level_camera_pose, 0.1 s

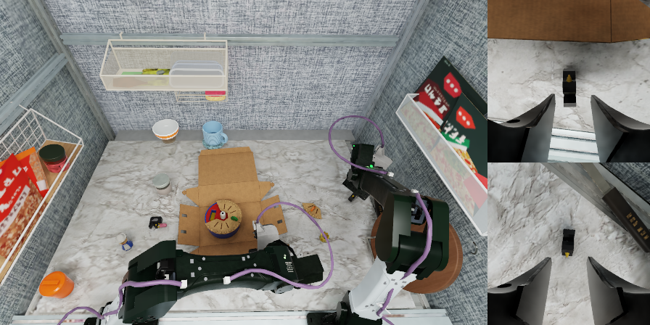R 431 723 494, 55 72 43, 62 -2 -78, 40. L 75 743 208, -7 87 49, 99 -1 17, 40. Camera 806, 1 76 65, 100 -1 0
R608681374555572543562498422040 L519686302493587549599499517040

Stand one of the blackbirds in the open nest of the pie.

R608681374555571544562500422040 L518690303492587549598499518040
